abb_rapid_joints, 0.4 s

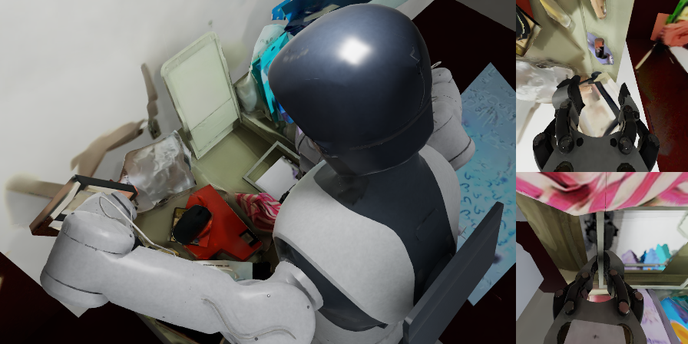R joints -47 -32 12 -115 -54 -27 68, 248 -215 33, 1 3 -100, 100 3 1, 9. L joints -42 -60 73 -99 119 -17 16, 462 292 184, 27 0 -96, 0 100 0, 59. Camera -123 400 1319, 35 -38 -86, -73 -69 0
T_ROB_R: MoveAbsJ [-46.8,-31.5,11.9,-115.4,-53.8,-27.2,68.0], vmax, fine, tool0;
T_ROB_R: g_MoveTo 9.1;
T_ROB_L: MoveAbsJ [-41.5,-60.0,73.1,-99.3,118.6,-17.5,16.2], vmax, fine, tool0;
T_ROB_L: g_MoveTo 59.4;

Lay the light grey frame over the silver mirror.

T_ROB_R: MoveAbsJ [-48.6,-29.7,11.0,-118.2,-55.4,-25.4,67.5], vmax, fine, tool0;
T_ROB_R: g_MoveTo 0.0;
T_ROB_L: g_MoveTo 59.8;
